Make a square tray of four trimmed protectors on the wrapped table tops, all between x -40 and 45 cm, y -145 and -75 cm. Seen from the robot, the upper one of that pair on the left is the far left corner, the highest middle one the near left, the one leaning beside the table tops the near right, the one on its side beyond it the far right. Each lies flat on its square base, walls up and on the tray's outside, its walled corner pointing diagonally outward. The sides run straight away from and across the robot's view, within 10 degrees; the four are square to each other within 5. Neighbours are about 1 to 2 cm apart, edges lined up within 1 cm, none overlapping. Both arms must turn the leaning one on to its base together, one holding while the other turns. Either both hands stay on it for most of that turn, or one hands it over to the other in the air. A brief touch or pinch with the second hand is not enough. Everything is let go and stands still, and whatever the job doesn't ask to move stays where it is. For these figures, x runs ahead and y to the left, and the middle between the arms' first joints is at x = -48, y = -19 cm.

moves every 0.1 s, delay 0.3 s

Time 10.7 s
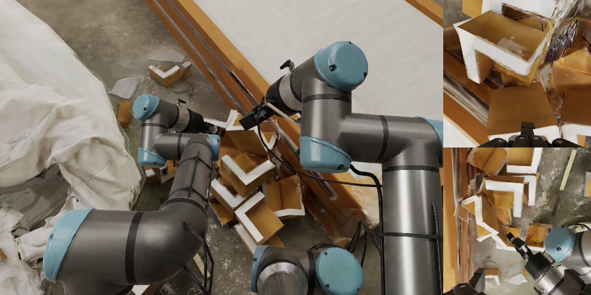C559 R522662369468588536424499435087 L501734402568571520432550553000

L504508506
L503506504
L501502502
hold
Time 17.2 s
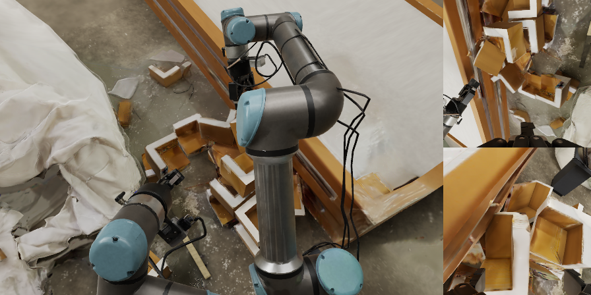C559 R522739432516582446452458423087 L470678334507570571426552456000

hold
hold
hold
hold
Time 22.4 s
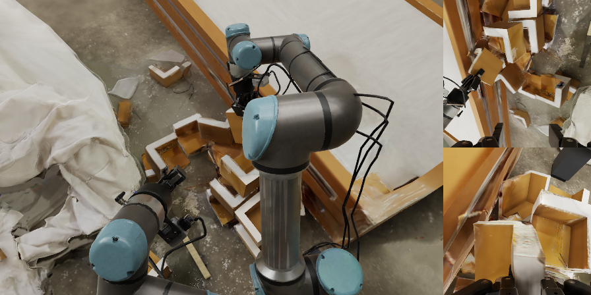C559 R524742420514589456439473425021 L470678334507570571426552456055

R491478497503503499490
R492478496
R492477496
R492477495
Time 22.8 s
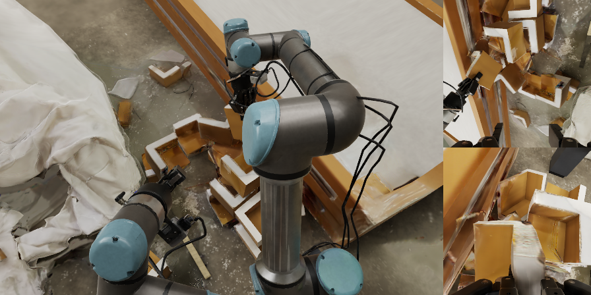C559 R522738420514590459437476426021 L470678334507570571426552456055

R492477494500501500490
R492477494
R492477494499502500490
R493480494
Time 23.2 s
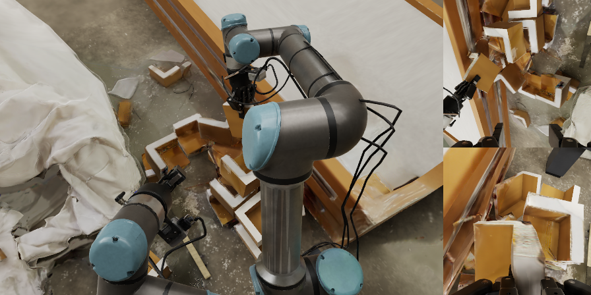C559 R521732419513591460436477427021 L470678334507570571426552456055

R492480493
R491481491499503500490
R490481490499504500490
R490481488499505500490
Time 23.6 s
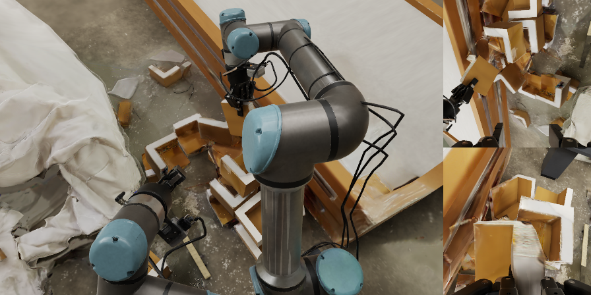C559 R519727417513590459435477428021 L470678334507570571426552456055

R489480488499505500490
R489480487499505499490
R489480487498505499490
R490483489499504499490
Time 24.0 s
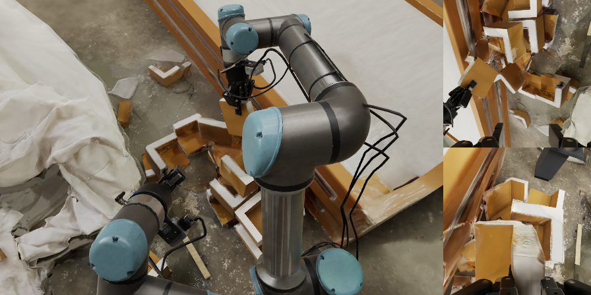C559 R517723415512590458433476430021 L470678334507570571426552456055

R490483489498504500490
R490483489499505500490
R490482488498505500490
R489481488499505500490
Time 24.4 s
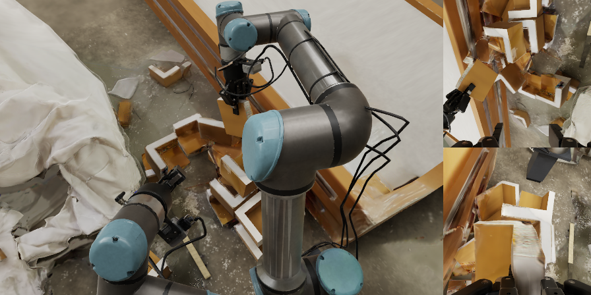C559 R515718412511589456430476433021 L470678334507570571426552456055

R489481487498505500490
R489481487498505500490
R489481487498505500490
R490483489499505499490
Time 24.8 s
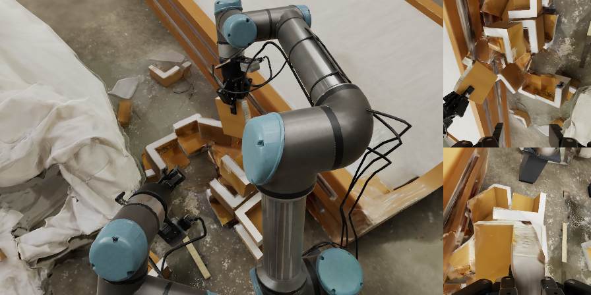C559 R513714409509589455427475436021 L470678334507570571426552456055

R491484489499504499490
R491485490499504499490
R492486491499504500490
R492487492499503500490
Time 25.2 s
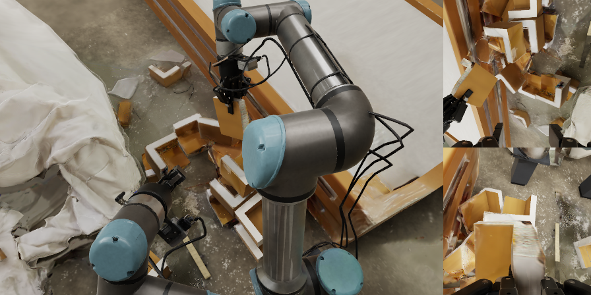C559 R511709406508588453424474440021 L470678334507570571426552456055

R493488492499503500490
R493489493
R494490494499503500490
R494491494
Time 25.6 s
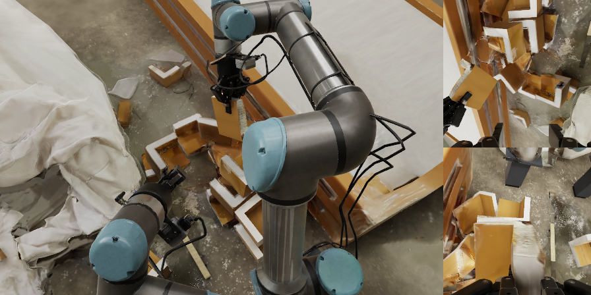C559 R509706404507587452423474442021 L470678334507570571426552456055

R495492495
R495493495
R496494496500502500490
R496494496
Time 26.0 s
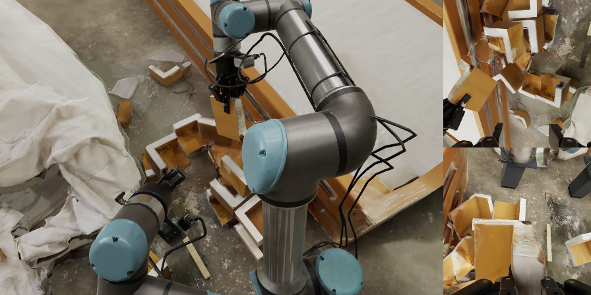C559 R508704402506587451421474444021 L470678334507570571426552456055

R496495497
R496495497
R496496497500501500490
R497496497
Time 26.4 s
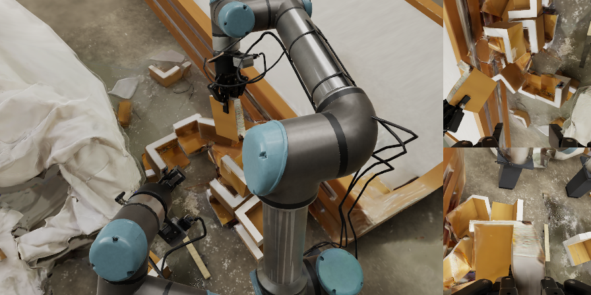C559 R507703401505587451421474445021 L470678334507570571426552456055

R497496497
R497496498500501500490
R497496498
R497496498
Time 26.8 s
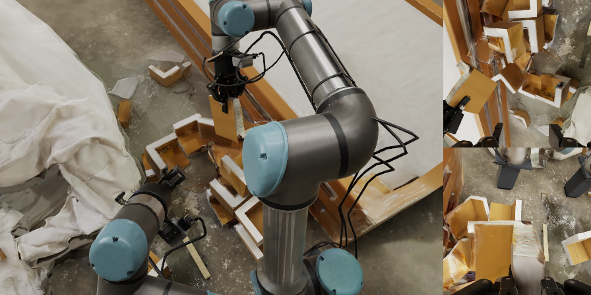C559 R507702401505587451420474446021 L470678334507570571426552456055

R497497498499501500490
R497497498
R497497498
R497497498500501500490
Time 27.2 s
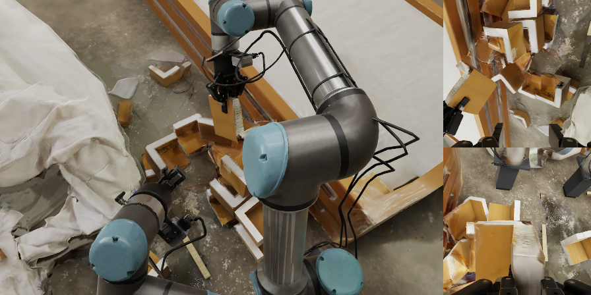C559 R506701400505587451420474446021 L470678334507570571426552456055

R497498498
R498499499
R498499499
hold
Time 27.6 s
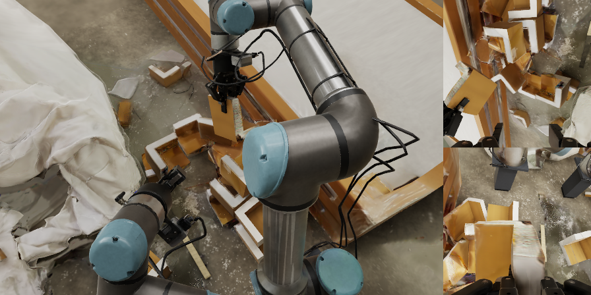C559 R506700400504587450419474447021 L470678334507570571426552456055

hold
hold
hold
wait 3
R500500499499502500490
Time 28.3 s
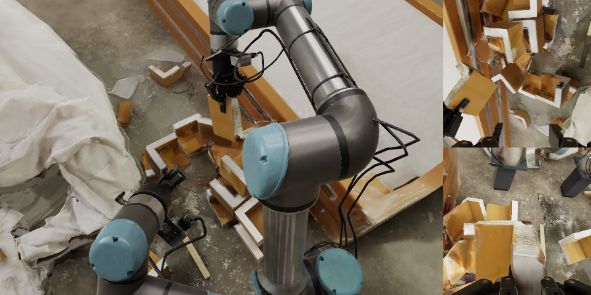C559 R505700399504587450419474447021 L470678334507570571426552456055

R498499496499505500490
R495498491499511499490
R492497486499517499490
R488495480499524498490
R484494475498531498490
R480492471497537498490
R477491467495542497490
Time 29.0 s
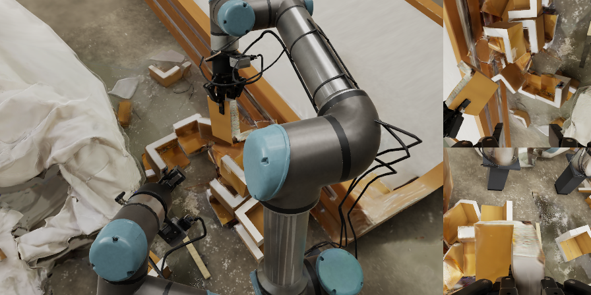C559 R504699397500586449414474456021 L470678334507570571426552456055

R475489465493546497490
R473488463490548497490
R471487462488550497490
R471486463486551498490
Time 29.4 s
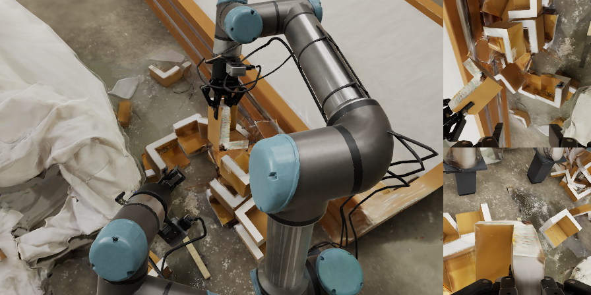C559 R500698390488585449405475481021 L470678334507570571426552456055

R471485464484550498490
R471485465482549498490
R473485467481547499490
R474486470480544499490
